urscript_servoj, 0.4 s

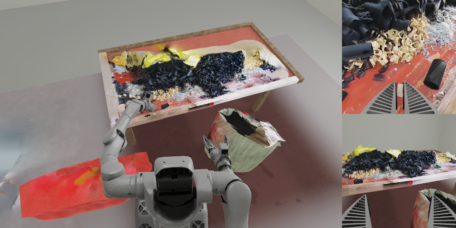R joints -125 5 13 -166 8 -22 8, 349 -272 235, 93 -1 -36, -1 -100 0, 119. L joints 0 20 50 -52 -39 43 -11, 756 103 18, 56 -31 -77, -48 -88 1, 13. Camera -194 24 1320, 55 -3 -83, -4 -100 1
servoj([-2.1869, 0.0862, 0.2206, -2.9001, 0.1403, -0.3776, 0.1350]) # right
rq_move(3) # right
servoj([-0.0067, 0.3548, 0.8798, -0.9116, -0.6888, 0.7455, -0.1936]) # left
rq_move(227) # left

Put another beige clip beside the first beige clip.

servoj([0.0296, 0.4204, 0.8236, -1.1224, -0.7432, 0.8803, -0.1095]) # left
rq_move(243) # left
